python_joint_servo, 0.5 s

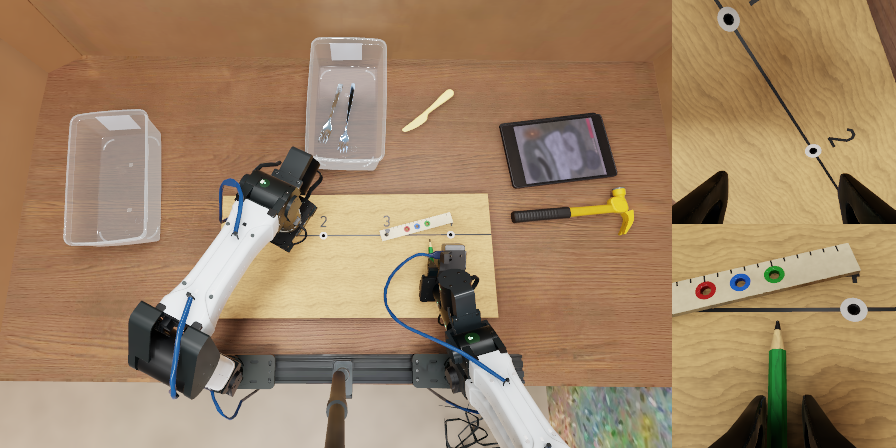R joints 17 51 6 -3 7 12, 233 -209 41, 67 5 -74, 3 -100 -4, 21. L joints -25 102 83 -69 0 -85, 301 105 129, 0 -1 -100, 85 -52 0, 58. Camera 145 0 919, 20 2 -98, 0 -100 -2
right.servo_j([0.289, 0.884, 0.110, -0.060, 0.130, 0.211])
right.gripper.move(0.021)
left.servo_j([-0.443, 1.780, 1.454, -1.212, 0.000, -1.480])
left.gripper.move(0.058)

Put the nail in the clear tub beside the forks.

right.servo_j([0.173, 1.003, 0.387, -0.387, 0.022, -0.135])
right.gripper.move(0.046)
left.servo_j([-0.470, 1.793, 1.466, -1.209, 0.000, -1.505])
